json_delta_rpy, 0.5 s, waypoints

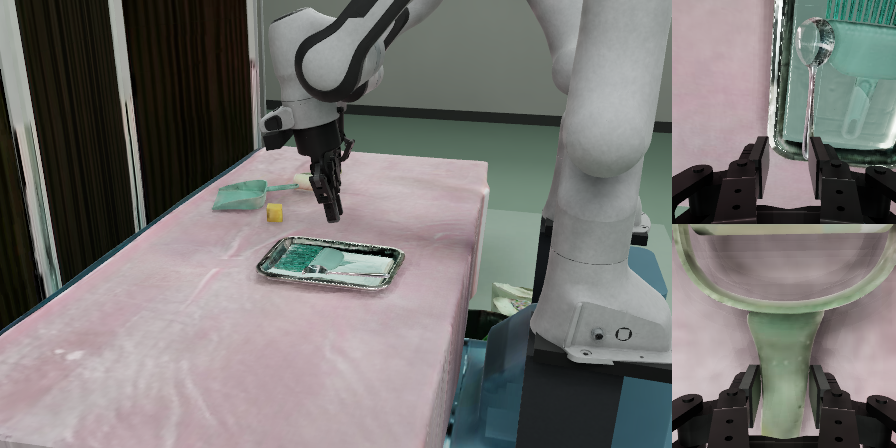R 618 -385 30, 0 0 -100, 100 -5 0, 30. L 419 198 154, -20 -3 -98, 13 -99 0, 26. Camera 76 1252 582, 28 -88 -38, -95 -30 -1

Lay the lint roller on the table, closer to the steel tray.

{"right": {"position": {"x": -2.1, "y": 6.8, "z": 45.4}, "rotation": {"roll": -0.2, "pitch": -0.2, "yaw": 0.0}, "grip": 0.00}, "left": {"position": {"x": 0.3, "y": 0.0, "z": -0.2}}}
